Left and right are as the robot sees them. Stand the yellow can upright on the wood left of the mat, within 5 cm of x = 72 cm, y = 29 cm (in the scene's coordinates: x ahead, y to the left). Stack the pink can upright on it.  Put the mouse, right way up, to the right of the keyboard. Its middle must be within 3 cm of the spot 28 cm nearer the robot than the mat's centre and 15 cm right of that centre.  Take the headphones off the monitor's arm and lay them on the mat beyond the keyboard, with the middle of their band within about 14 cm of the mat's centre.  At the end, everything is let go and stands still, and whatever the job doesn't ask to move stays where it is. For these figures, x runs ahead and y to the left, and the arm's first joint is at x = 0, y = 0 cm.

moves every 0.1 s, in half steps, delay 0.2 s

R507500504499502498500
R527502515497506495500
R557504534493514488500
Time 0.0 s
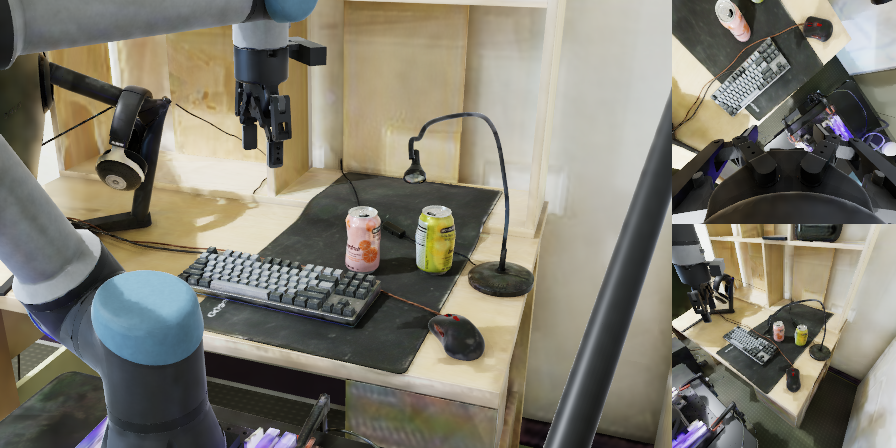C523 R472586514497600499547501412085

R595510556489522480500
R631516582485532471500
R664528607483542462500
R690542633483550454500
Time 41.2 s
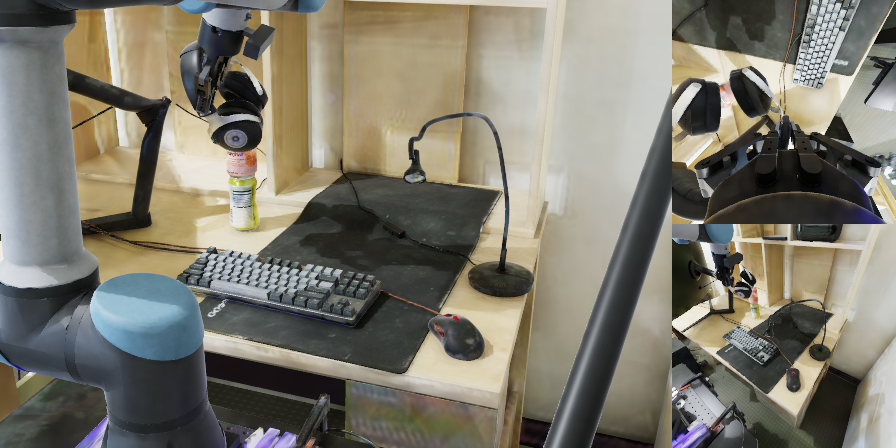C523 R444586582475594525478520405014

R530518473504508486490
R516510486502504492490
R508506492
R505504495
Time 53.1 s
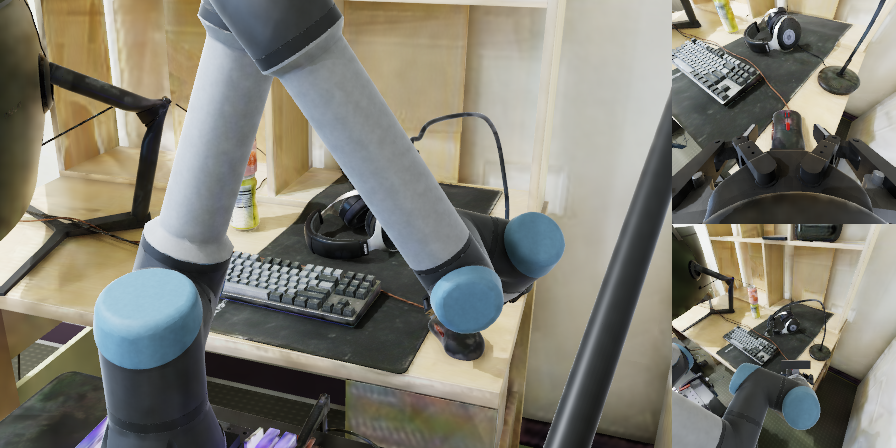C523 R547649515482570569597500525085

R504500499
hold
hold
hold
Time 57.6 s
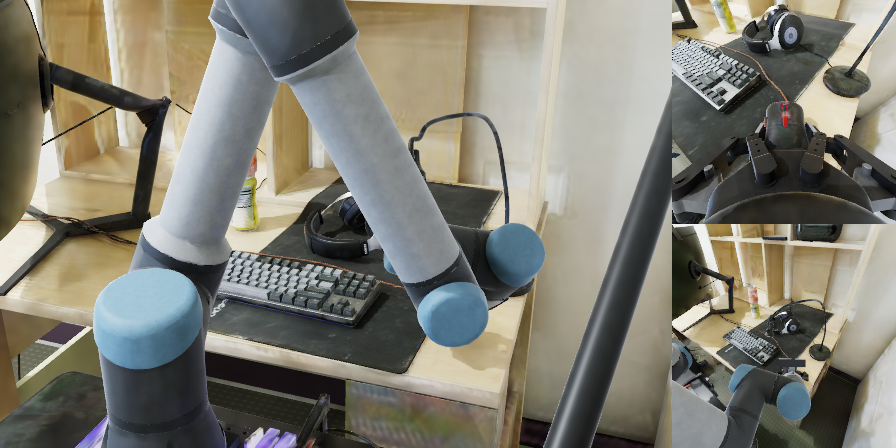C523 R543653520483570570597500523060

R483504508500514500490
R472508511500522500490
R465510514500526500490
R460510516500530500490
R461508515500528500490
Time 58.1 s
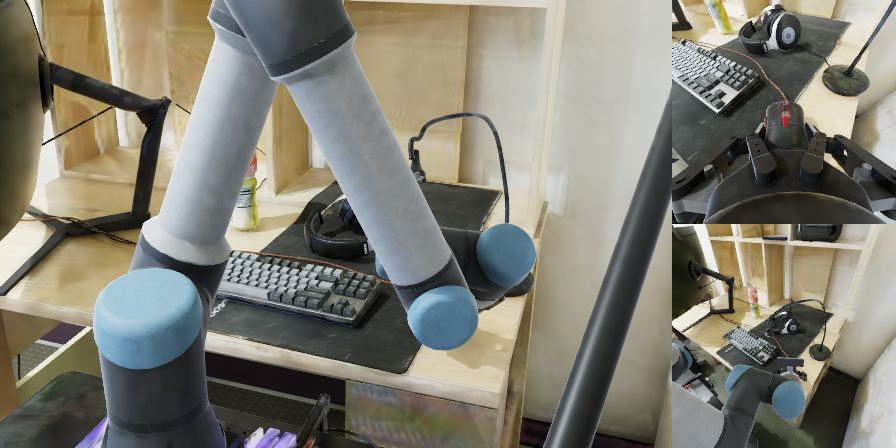C523 R541654521488570571599501517060

R460508516500528500490
R459510516500530500490
R456512517500530500490
R459512514500528500490
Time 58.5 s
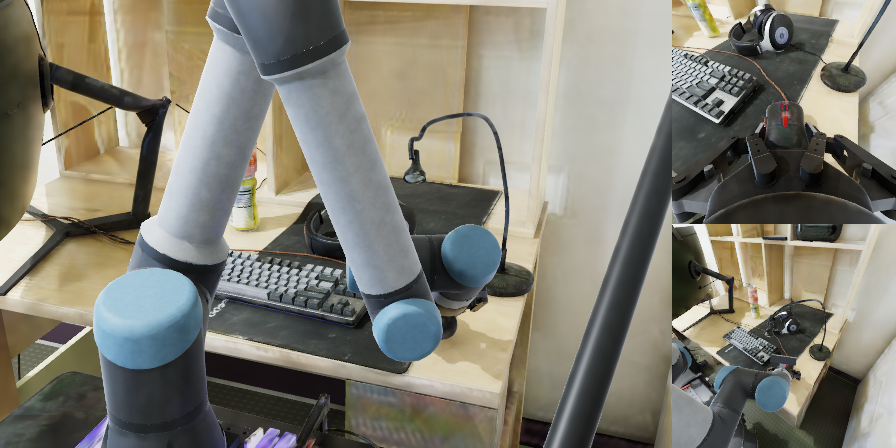C523 R536655523497570572600500505060

R459512514500528500490
R461512515500528500490
R461514515500528500490
R461514515500528500490
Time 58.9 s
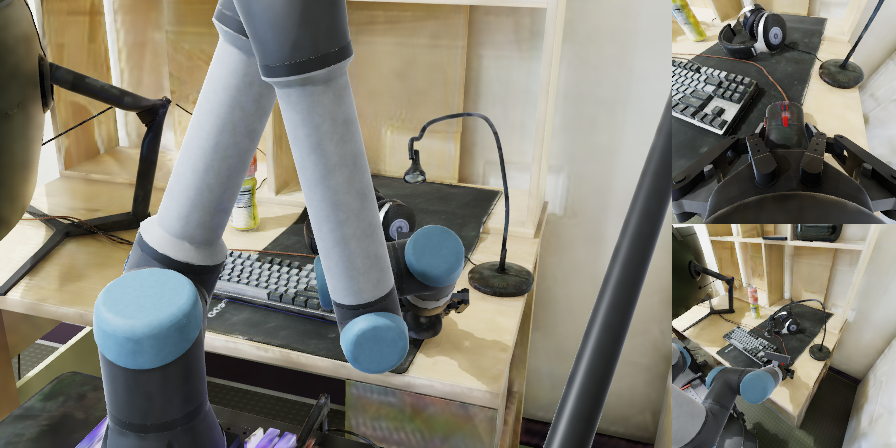C523 R532655525505570572600500493060

R466522512500524500490
R471528509500520500490
R478528507499514502490
R485528502499510502490
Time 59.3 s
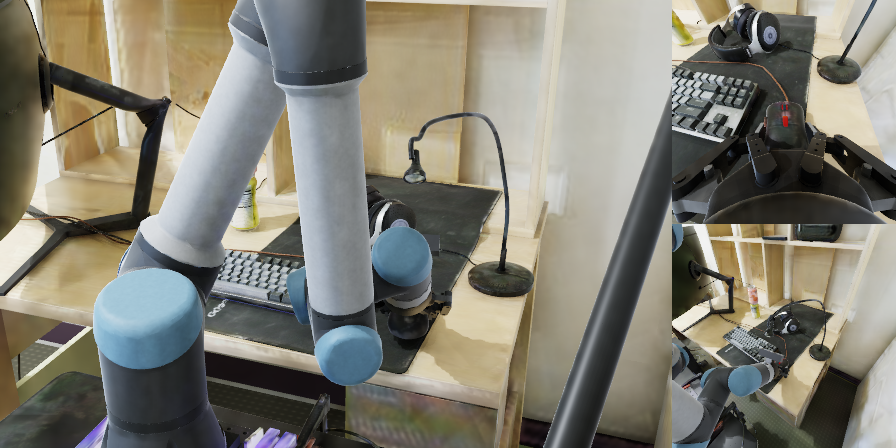C523 R527657527514569571598500481060

R489522501
R494516500
R496512499
R496510499
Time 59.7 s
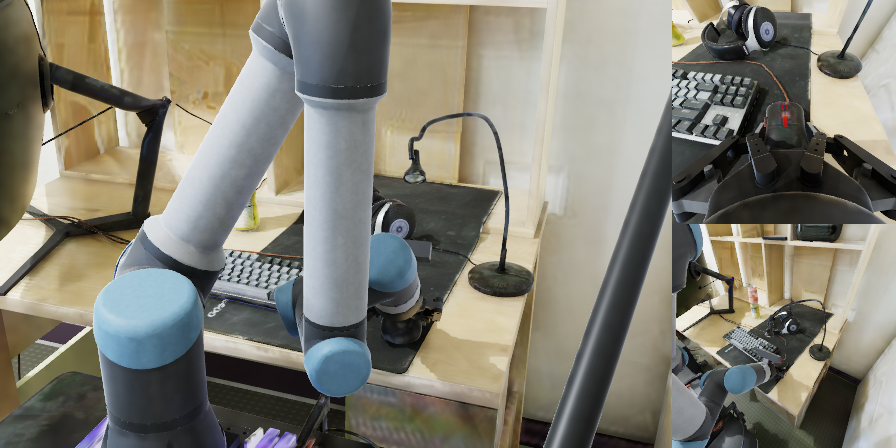C523 R526660528516569570598500478060

R496508499500500500525
R496508499500500500525
R498506499500500500525
R498504499500500500525
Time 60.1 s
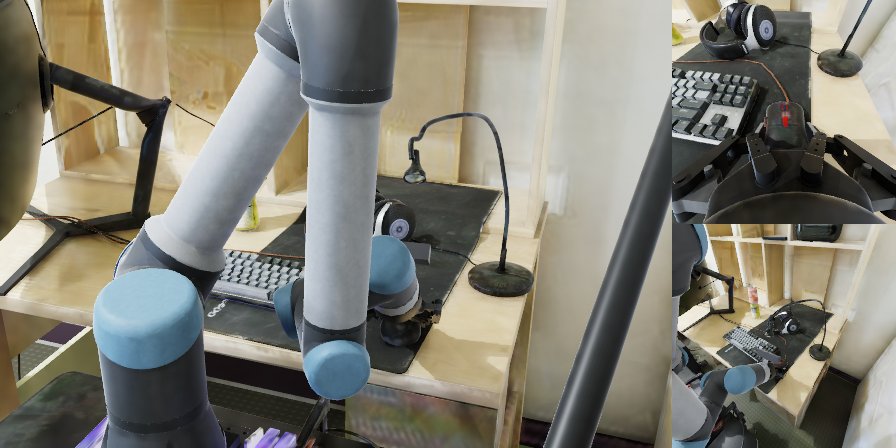C523 R526660528516569570597500478060

R500500500500500500519
hold
R499486496
R500474494
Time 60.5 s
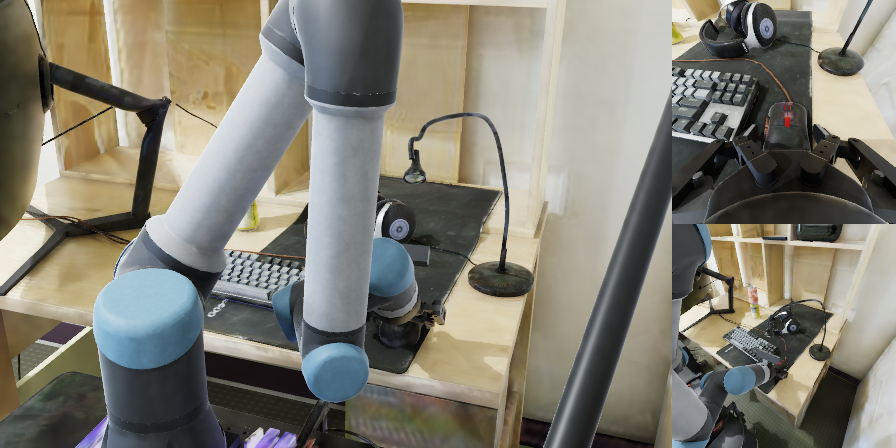C523 R526661528516569570597500478085

R499464489
R499458489
R499454487
R499452487
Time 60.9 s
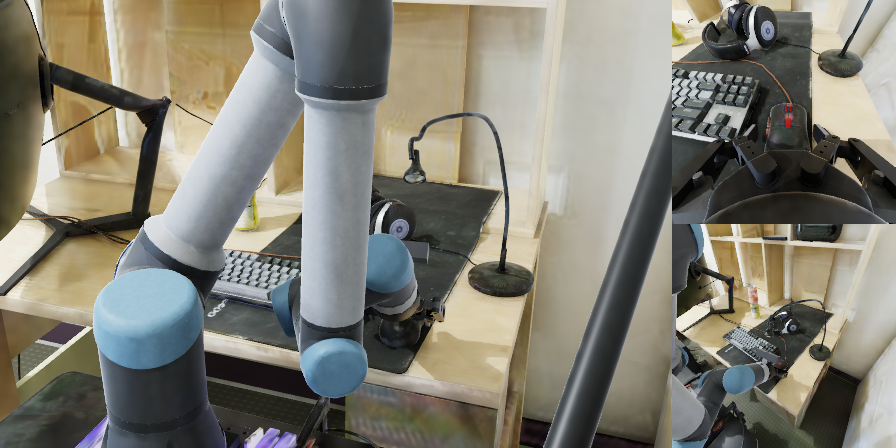C523 R525658527516570570597500478085

R502450486
R502452486
R502452486
R500452485
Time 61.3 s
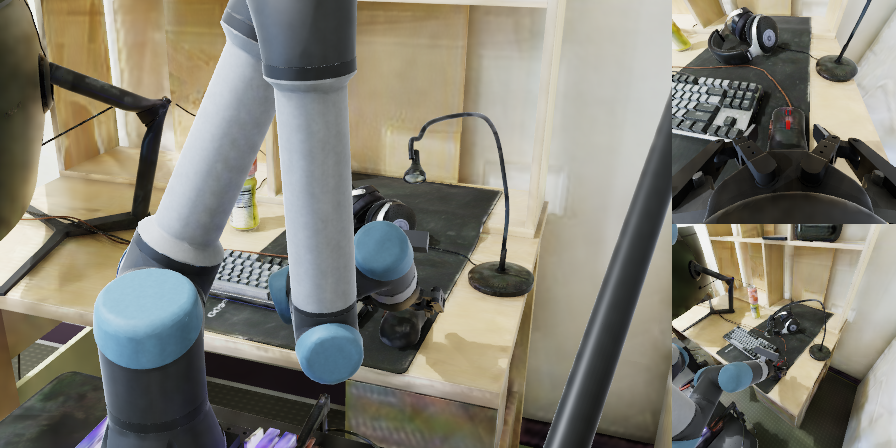C523 R525653526516570570598500478085

R501464490
R502474492
R502484494
R503490497
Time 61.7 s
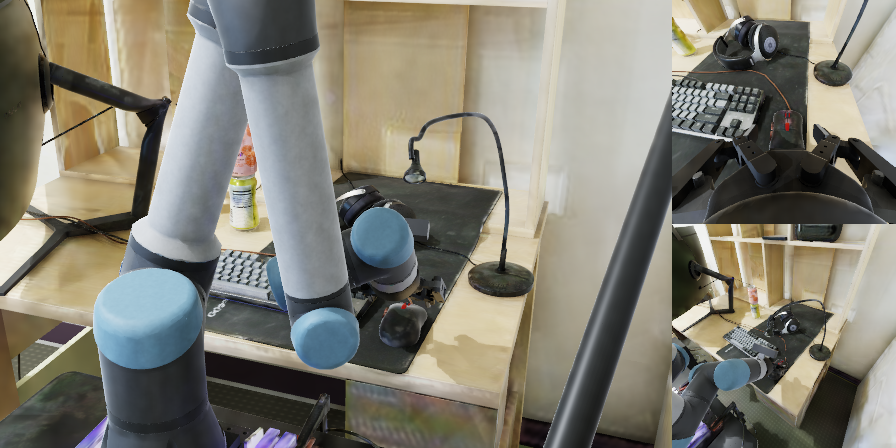C523 R525648524516570570598500478085

R502494499
R502494499
R502496499
hold
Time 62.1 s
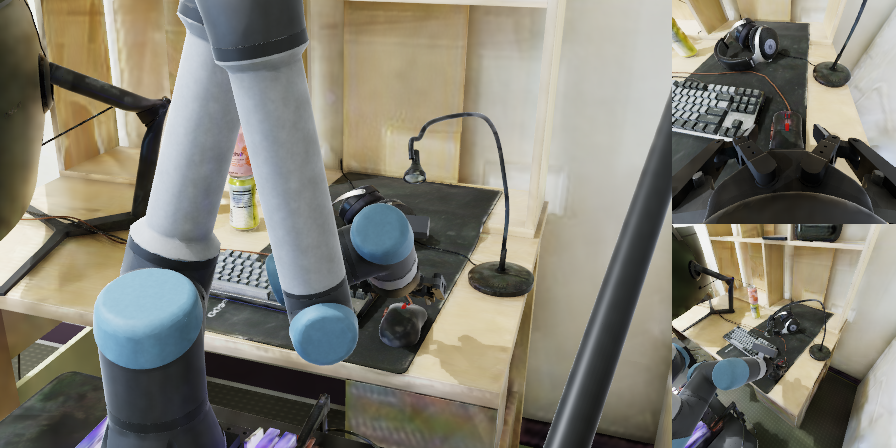C523 R525648524516570570598500478085

hold
hold
hold
hold
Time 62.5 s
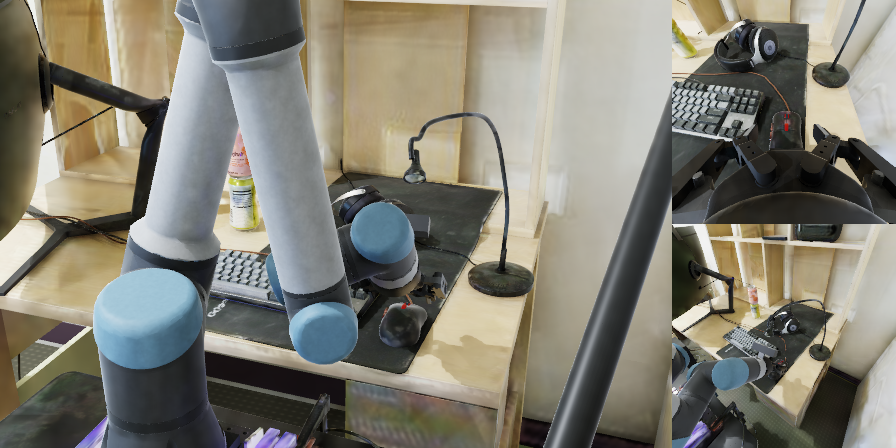C523 R525647524516569570597500478085

hold
hold
hold
hold
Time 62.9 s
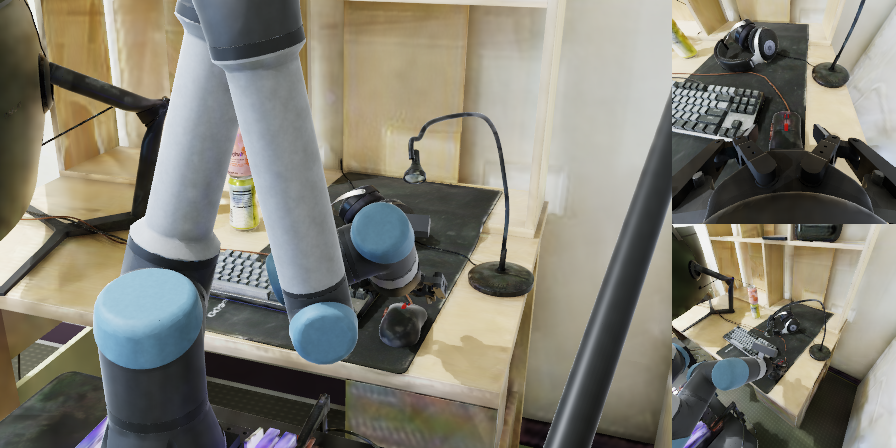C523 R525647524516569570597500477085

hold
hold
hold
hold
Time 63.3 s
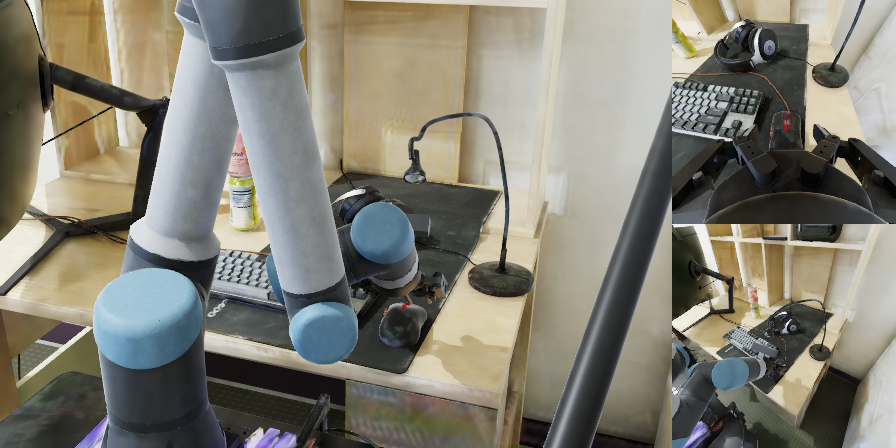C523 R525647524516569570597500477085

hold
hold
hold
hold
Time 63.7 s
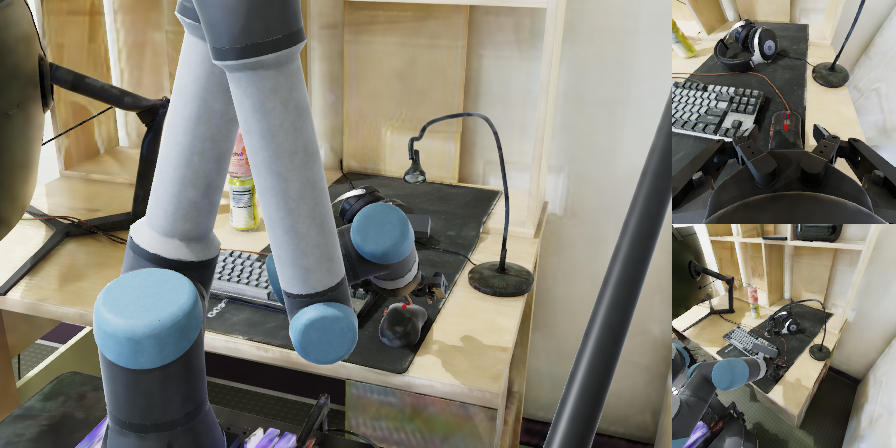C523 R525647524516569570597500477085

done
